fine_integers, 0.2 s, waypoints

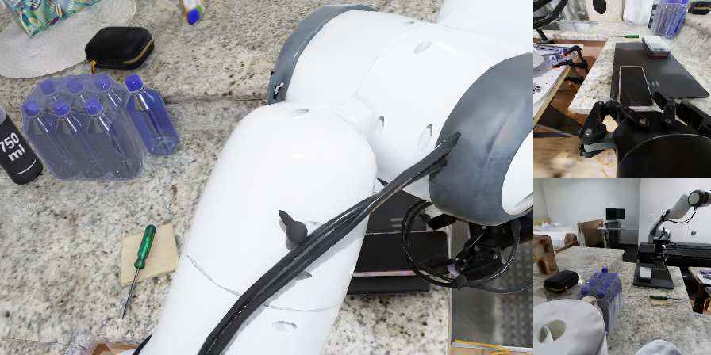R 416 -216 36, 6 88 -48, 100 -7 -1, 80. Camera -144 -184 789, 69 21 -69, 6 -97 -24
41615,-21641,3595,-16288,-15198,-9606,8049

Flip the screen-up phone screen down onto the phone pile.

42095,-21973,3512,-16170,-15136,-9715,8780
